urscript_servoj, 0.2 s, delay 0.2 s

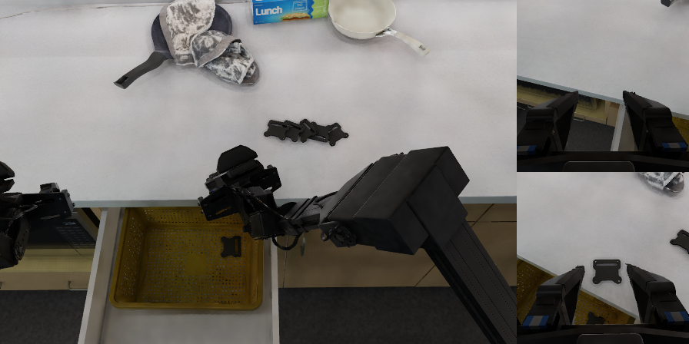R joints 50 52 11 34 -34 -19, 434 90 60, 76 37 -53, 45 -89 1, 57. L joints 23 24 57 11 -46 -3, 370 417 123, 78 19 -59, 23 -97 0, 58. Camera -15 15 845, 50 1 -87, -1 -100 -2
servoj([0.8660, 0.9006, 0.1953, 0.5904, -0.5907, -0.3257]) # right
rq_move(37) # right
servoj([0.4050, 0.4208, 0.9880, 0.1840, -0.8080, -0.0481]) # left
rq_move(33) # left

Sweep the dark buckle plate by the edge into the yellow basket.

servoj([0.8514, 1.0025, -0.0809, 1.1580, -0.4431, -0.7829]) # right
rq_move(142) # right
rq_move(31) # left
